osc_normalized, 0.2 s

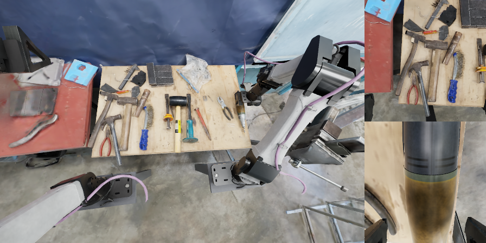R 331 -420 62, -3 2 -100, -6 -100 -2, 63. L 280 282 502, 46 -3 -89, 0 -100 3, 90. Camera 59 -6 746, 28 -9 -96, -10 -99 6

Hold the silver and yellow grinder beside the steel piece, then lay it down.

[-0.003, 0.002, -0.084, -0.001, 0.001, 0.007, -0.38, 0.000, 0.000, 0.000, 0.000, 0.000, 0.000, -1.00]
